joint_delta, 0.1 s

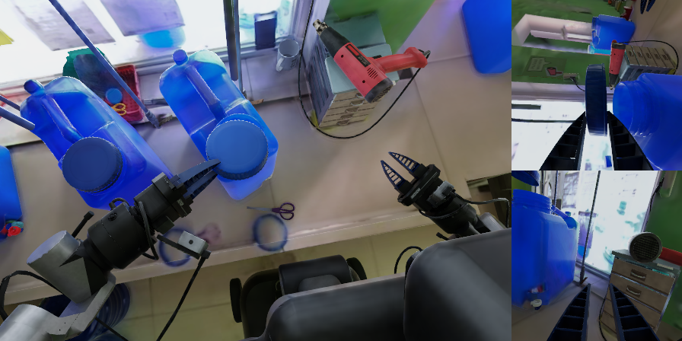R joints 23 -35 9 -88 15 -56 -65, 303 -222 270, 78 61 12, 59 -79 19, 24. L joints 93 100 60 -127 -146 47 -42, 312 201 479, 49 -86 -14, -20 4 -98, 26. Camera 165 149 1022, 23 -4 -97, -19 -98 0

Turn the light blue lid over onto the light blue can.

R480499521501453537596499 L496475508533481502524474
